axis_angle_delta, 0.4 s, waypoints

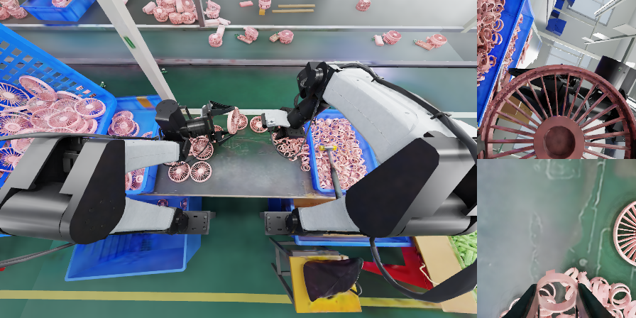R 309 -147 121, 2 32 -95, 99 12 6, 25. L 325 20 175, 24 -97 -3, 39 7 92, 88. Camera 50 -5 554, 35 0 -94, 1 -100 0

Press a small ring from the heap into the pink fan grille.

right position: -0.7 7.9 6.2; rotation: 0.95 -0.29 -0.12 29.5; gripper: 0.0
left position: 0.0 0.0 0.0; rotation: 0.07 -0.99 0.10 0.1; gripper: 4.8
